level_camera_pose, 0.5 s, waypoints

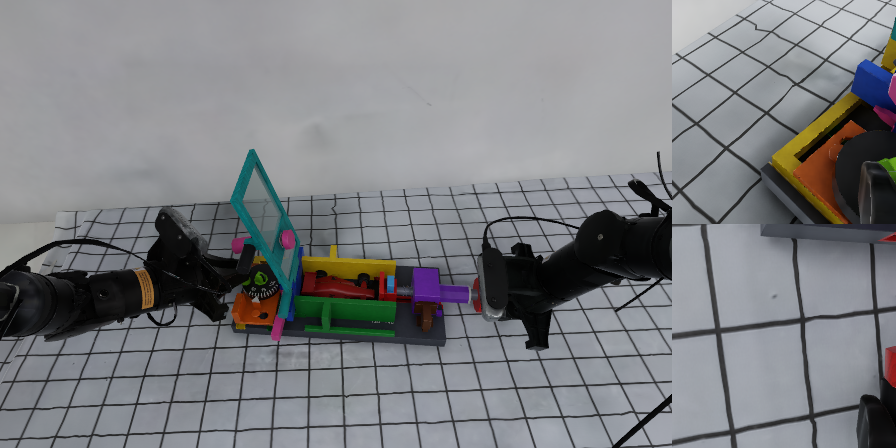R 222 542 334, -25 93 25, 9 -24 97, 14. L -161 484 371, 65 50 57, 65 1 -76, 13. Camera 577, -3 72 69, 100 4 0
R556635334475593525509476597014 L460621343565550557565501424013

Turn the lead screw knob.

R556636335475593527508474596000 L460621343565550557565501424000
